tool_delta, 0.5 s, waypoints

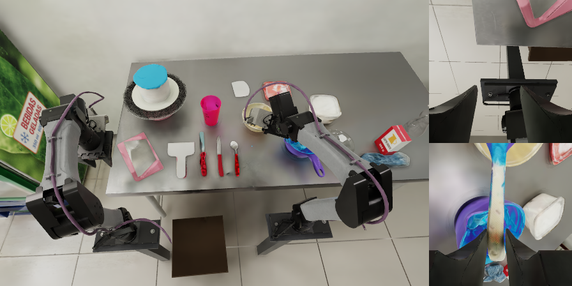R 262 731 508, 3 81 59, 28 -57 77, 20. L -380 710 349, -1 99 13, 100 0 7, 50. Camera 890, 0 86 52, 100 0 0

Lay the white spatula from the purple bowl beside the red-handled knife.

R547367531516506541480 L500500500500500500499
